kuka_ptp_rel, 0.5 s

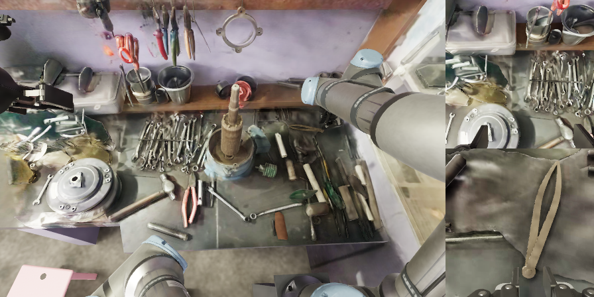R joints -97 -119 -97 -54 90 -100, 603 -450 53, 0 0 -100, 100 7 0, 28. L joints -44 -54 -110 -85 70 42, 378 319 431, 48 1 -88, 1 -100 0, 87. Camera 76 -1 771, 51 -4 -86, -4 -100 2

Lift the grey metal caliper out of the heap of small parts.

R: PTP_REL {A1 -0.19, A2 -0.38, A3 -0.09, A4 0.48, A5 0.00, A6 -0.19}
R: GRIP(27.9)
L: GRIP(87.6)
